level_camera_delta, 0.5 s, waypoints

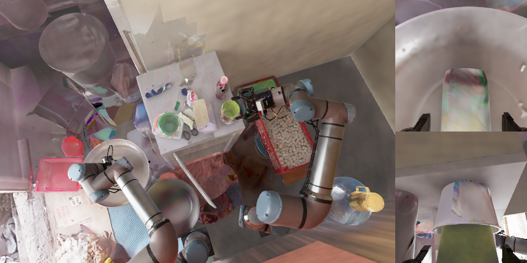R 162 983 372, -89 43 -12, 12 -1 -99, 87. L -433 1313 140, 26 96 13, 35 4 -94, 88. Camera 1705, 0 96 26, 100 0 0

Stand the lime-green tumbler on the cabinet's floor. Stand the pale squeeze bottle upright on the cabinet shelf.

R482508497500500500496 L507522503500500500496
